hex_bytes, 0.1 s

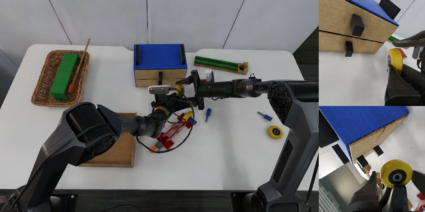R 113 644 418, -83 49 25, 29 78 -55, 71. L 96 643 397, 47 39 79, 83 -49 -25, 17. Camera 733, 3 88 47, 100 -3 0

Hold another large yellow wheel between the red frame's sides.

8008008008008008004827F17EC80780C7DE80EFFF
